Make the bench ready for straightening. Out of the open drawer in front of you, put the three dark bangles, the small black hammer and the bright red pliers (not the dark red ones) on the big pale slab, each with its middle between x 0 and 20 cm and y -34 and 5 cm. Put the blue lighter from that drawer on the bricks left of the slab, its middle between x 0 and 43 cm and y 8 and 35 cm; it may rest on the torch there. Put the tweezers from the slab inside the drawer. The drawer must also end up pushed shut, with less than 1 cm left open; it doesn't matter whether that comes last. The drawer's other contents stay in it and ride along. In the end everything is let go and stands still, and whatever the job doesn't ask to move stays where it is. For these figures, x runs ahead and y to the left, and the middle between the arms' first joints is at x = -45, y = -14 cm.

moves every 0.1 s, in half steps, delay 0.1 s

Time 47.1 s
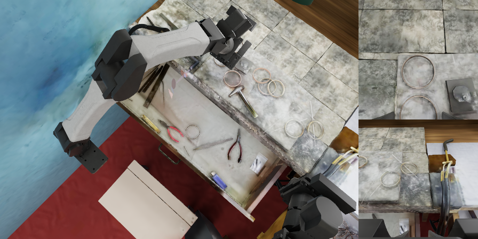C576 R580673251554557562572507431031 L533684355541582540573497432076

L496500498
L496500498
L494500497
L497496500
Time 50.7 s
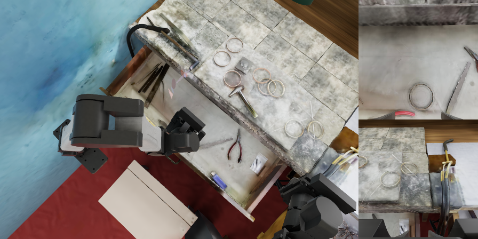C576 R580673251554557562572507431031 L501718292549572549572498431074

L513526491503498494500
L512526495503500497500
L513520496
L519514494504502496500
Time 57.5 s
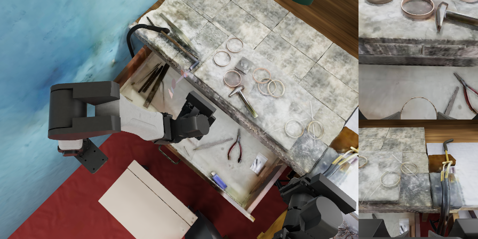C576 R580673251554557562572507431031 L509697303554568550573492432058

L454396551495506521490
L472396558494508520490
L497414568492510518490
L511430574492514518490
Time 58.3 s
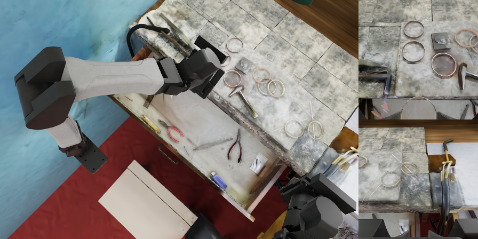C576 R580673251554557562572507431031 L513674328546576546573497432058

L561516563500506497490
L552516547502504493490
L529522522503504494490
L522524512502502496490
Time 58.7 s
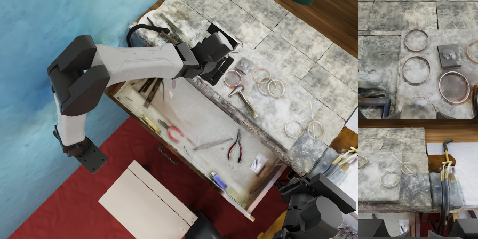C576 R580673251554557562572507431031 L519680339544578545573498432058

L517518506
L513516505502502496490
L511508506
L508506503
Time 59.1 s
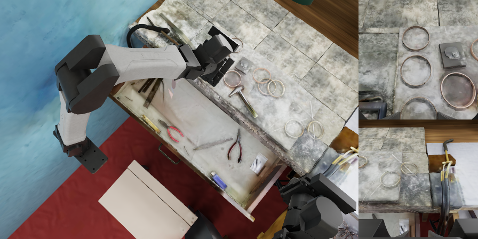C576 R580673251554557562572507431031 L520683340544578545573498432058

L507504502
L506502500
L507502502
L506502500
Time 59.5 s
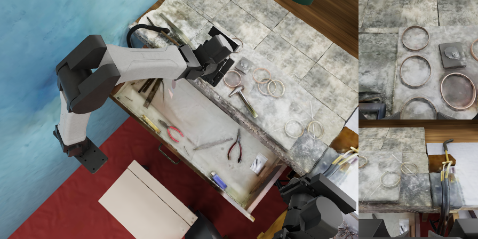C576 R580673251554557562572507431031 L521684340545578544573497432058

L504502502
hold
hold
hold
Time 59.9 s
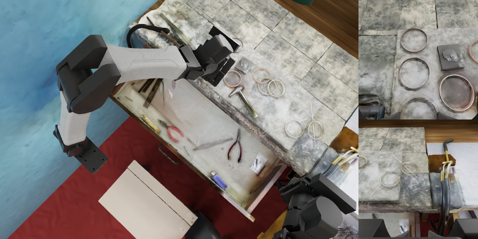C576 R580673251554557562572507431031 L521684340546577545572497431058

hold
hold
hold
L499500499500500500517
L499500499500500500517
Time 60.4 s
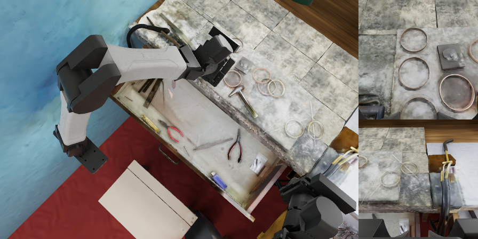C576 R580673251554557562572507431031 L521684340546577544572497431060

L499500499500500500514
hold
hold
hold
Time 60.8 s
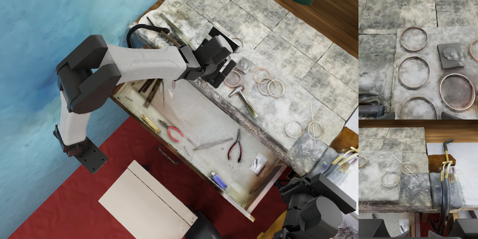C576 R580673251554557562572507431031 L521684340546577544572497431075

L496462496503500497500
L492426491503500494500
L482402484505508493500
L477386475505514493500
L467402465505530493500
L461432455503542494500
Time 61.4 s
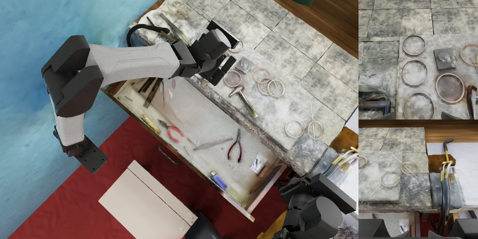C576 R580673251554557562572507431031 L519673338550574544569496428075

L443474447503552500500
L440494447503556500500
L442508458506556497500
L449512465507558493500
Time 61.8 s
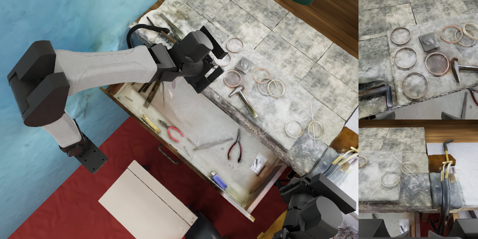C576 R580673251554557562572507431031 L509672331557576531551496414075

L460522472506556492500
L470530476505554493500
L475536479505554493500
L477538481505554493500
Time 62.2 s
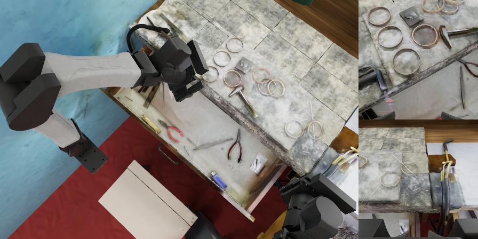C576 R580673251554557562572507431031 L499681326561578514528495404075

L471544480503556494500
L467550479502558496500
L463556474499558496500
L459560470496558498500
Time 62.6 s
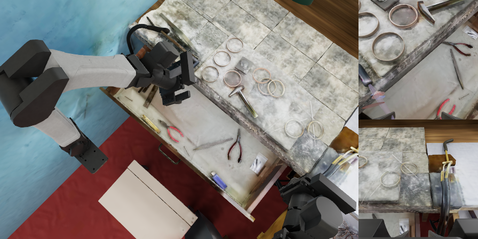C576 R580673251554557562572507431031 L492689325563578498504494400075

L459560470497558497500
L457560471497560497500
L454562471497560497500
L452564471499560499500
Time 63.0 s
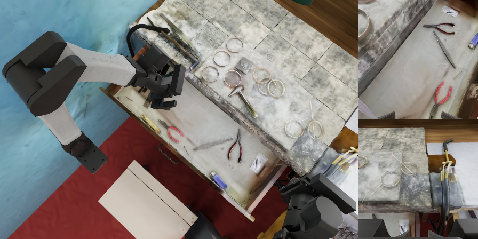C576 R580673251554557562572507431031 L485700322559578480478492403075

L453568473500560497500
L454568474502560496500
L463568480503556494500
L476558489506550492500
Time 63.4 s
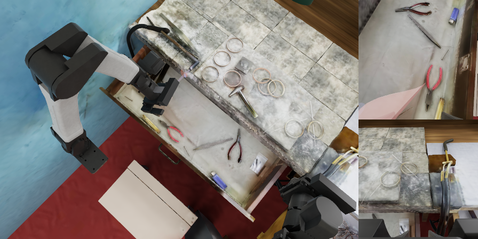C576 R580673251554557562572507431031 L478713319551578464453490413075

L492542500507540490500
L510528507507530490500
L519520512507520490500
L519518509505512493500
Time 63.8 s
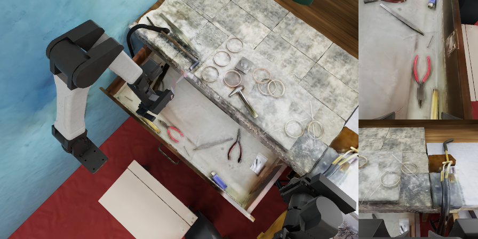C576 R580673251554557562572507431031 L474722317544578455437491423075

L518516508503508494500
L518512508503506494500
L521510511503506494500
L522504512503504494500
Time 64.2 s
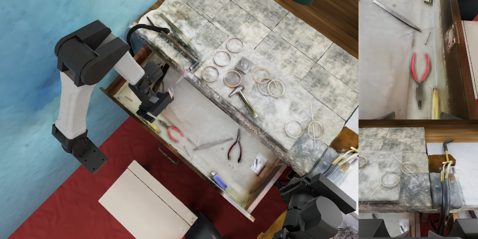C576 R580673251554557562572507431031 L474726316542578454434491425075

L521504508502504496500
L518504499502506496500
L517502498500504497500
L517500501
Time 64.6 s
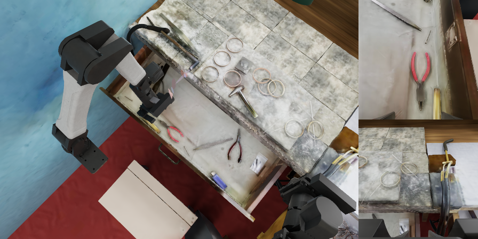C576 R580673251554557562572507431031 L474727316542578453433491426075

L515496505
L514496506
L514496506
L514496506
L514496506
L511496503
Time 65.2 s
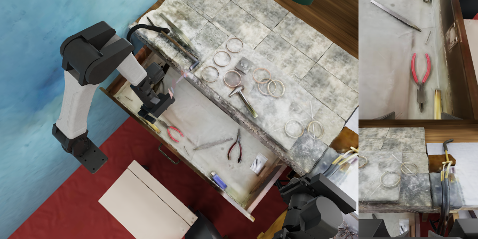C576 R580673251554557562572507431031 L476727317542578453433492427075

L504498499
hold
L497500497
L497500497
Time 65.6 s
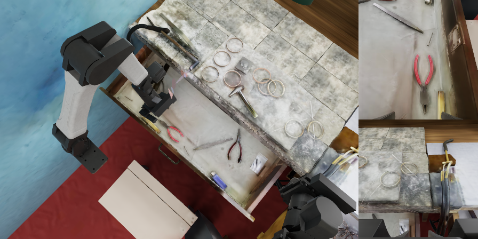C576 R580673251554557562572507431031 L476727317543577453432493427075

L497500497
L496500498
hold
hold
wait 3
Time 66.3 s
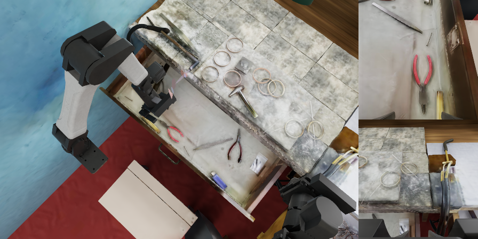C576 R580673251554557562572507431031 L476727316542577453432492427075

L500500500500500500460
L500500500500500500460
L500500500500500500474
L500500500500500500495
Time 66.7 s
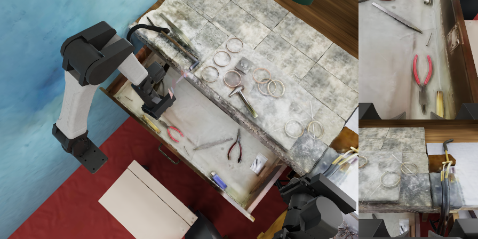C576 R580673251554557562572507431031 L476727316542577453432492427032

L500500500500500500510
hold
hold
hold
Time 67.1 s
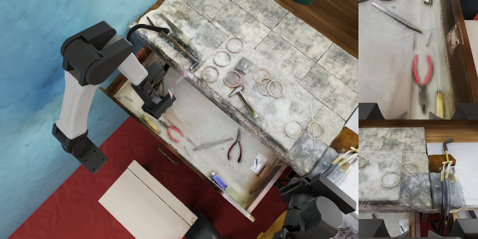C576 R580673251554557562572507431031 L476727316542577453432492427035

hold
L507510499503500497500
L514522495504498496500
L515532486504498496500
L511536476
L511534476
L513532482
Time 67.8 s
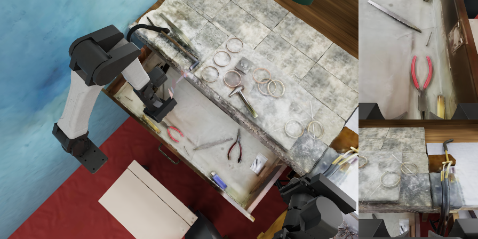C576 R580673251554557562572507431031 L477731314542577453432493427035

L515528489502498496500
L513524491501500499500
L509520489
L508516488500502500500
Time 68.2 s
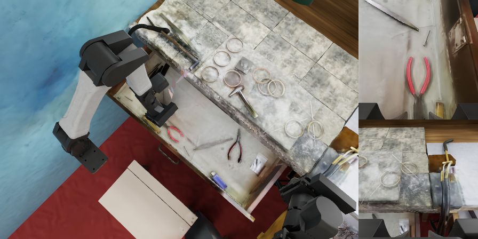C576 R580673251554557562572507431031 L478736311542577452432492427035

L507510496
L506506500
L510502505
L510500505
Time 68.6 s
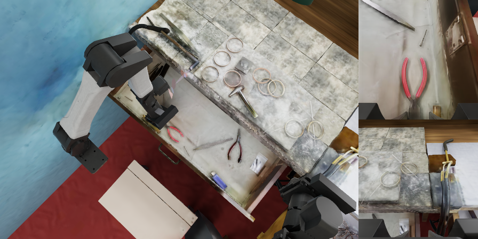C576 R580673251554557562572507431031 L478738309541577451431491428035

L510500505
L510500505
L507500505
L506500503
hold
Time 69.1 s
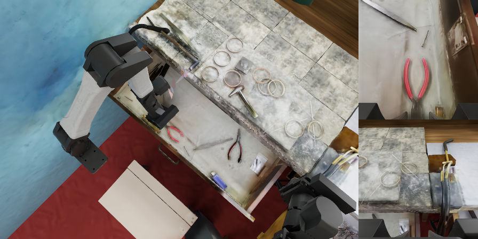C576 R580673251554557562572507431031 L479738309542577452431492428035

hold
hold
hold
hold
L499502499499500501473
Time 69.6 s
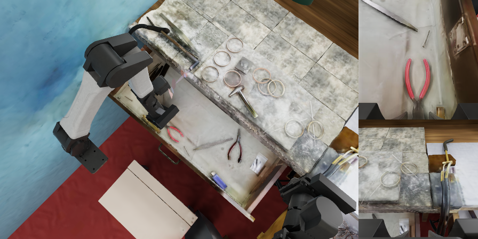C576 R580673251554557562572507431031 L479738310542577452431493428035

L499502499499500501473
L499500499499500501486
L499500499500500500492
L497500500500500500492
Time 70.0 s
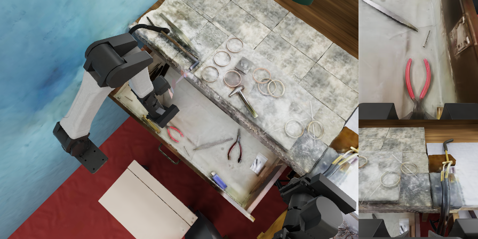C576 R580673251554557562572507431031 L479738310542577452431493428017

L497500500500500500492
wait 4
L503474503
L510450507503500497490
L524420505
L539396504
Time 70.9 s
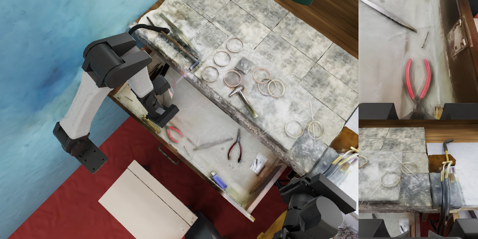C576 R580673251554557562572507431031 L479735309542577452431492428017

L561382501502498496490
L567376493500494500490
L574374492497486503490
L578370493497480503490
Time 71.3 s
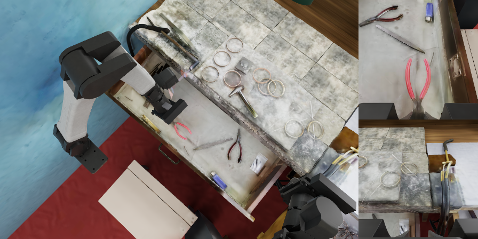C576 R580673251554557562572507431031 L491716309545576453431496428017

L575370496498474504490
L571372497498470504490
L567372498497466506490
L564372498498466507490
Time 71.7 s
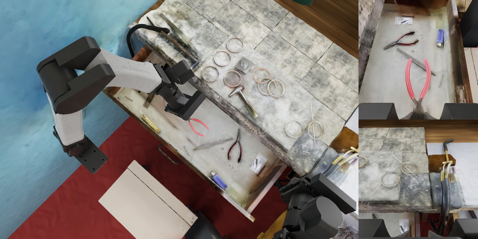C576 R580673251554557562572507431031 L502699308549576457437497422017

L564380501498464507490
L565388503498464510490
L569402507500462511490
L575412513498462513490
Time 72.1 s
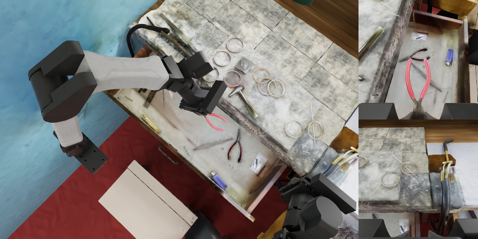C576 R580673251554557562572507431031 L514682308554576464448496414017

L584440520498460513490
L587470526498460515490
L587498529498462518490
L588508528499466517490
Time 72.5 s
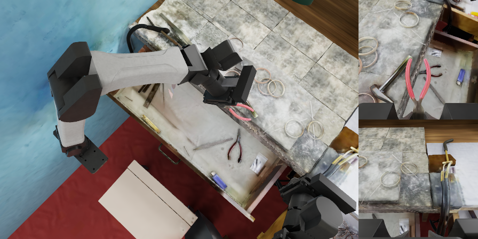C576 R580673251554557562572507431031 L533672311558577474465495407017

L594512528501470513490
L597512525502474509490
L594514525503480503490
L591516522504484499490
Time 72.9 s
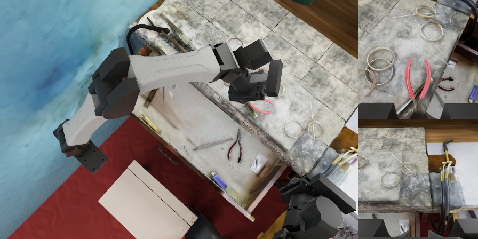C576 R580673251554557562572507431031 L549675314558579480474494404017

L576518520505488493490
L567518520506492489490
L538522511505494493490
L522524507504496496490
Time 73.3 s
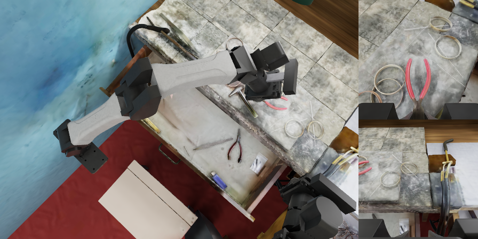C576 R580673251554557562572507431031 L560680317561577483478496402017

L511520503503496497490
L507516502503498497490
L506516500
L504512502
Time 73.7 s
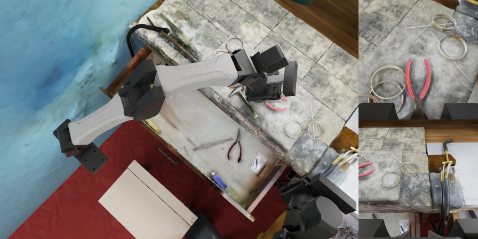C576 R580673251554557562572507431031 L562683317561577483478496402017

L504506504
L504506504
L504506504
L504506504
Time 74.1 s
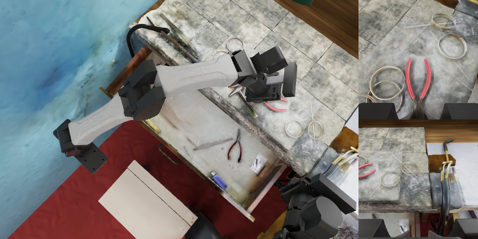C576 R580673251554557562572507431031 L562683317561577484478496402017

L503506503
L503506503
L501504501
hold
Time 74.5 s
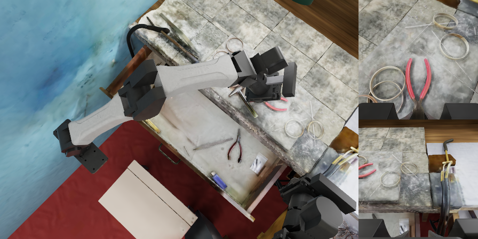C576 R580673251554557562572507431031 L562684317562577485479497402017

hold
hold
L500500500500500500519
L500500500500500500519
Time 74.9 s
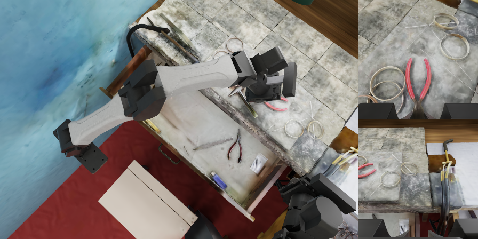C576 R580673251554557562572507431031 L562684317562577485479497402017

L500500500500500500516
hold
hold
hold
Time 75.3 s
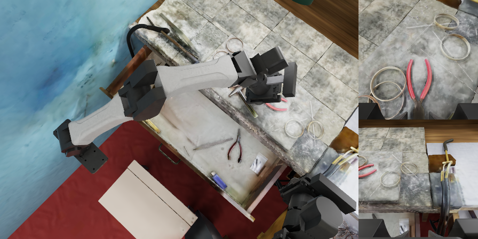C576 R580673251554557562572507431031 L562684318562577485480498402034

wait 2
L494452500500500497500
L489402502502500490500
L480382499502500490500
L475360499503500486500
L467364482502506482500
